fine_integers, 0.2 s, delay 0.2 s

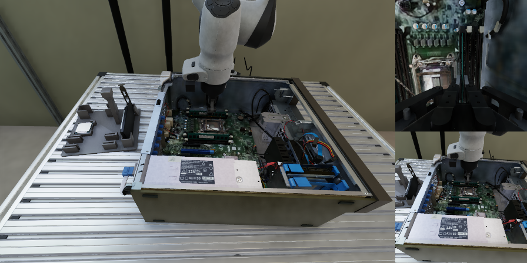R 263 109 65, -18 -6 -98, -86 -48 19, 4. Camera 709 295 453, -62 -32 -72, -50 86 5
26279,10903,6503,25746,-15135,-1888,366

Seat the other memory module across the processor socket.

26346,11022,7006,25866,-15071,-2200,9
